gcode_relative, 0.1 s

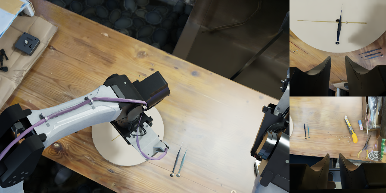R 281 -268 322, 48 1 -88, 1 -100 -1, 17. L 307 60 79, 4 2 -100, -87 49 -3, 25. Camera 20 -113 1111, 33 12 -94, 35 -94 0

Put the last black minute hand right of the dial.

T1 G91 G1 X-0.2 Y-0.3 Z-0.3 A0.0 B0.0 C0.0 S15.9
T2 G91 G1 X0.2 Y-0.3 Z-3.7 A-0.1 B0.0 C-0.3 S24.7
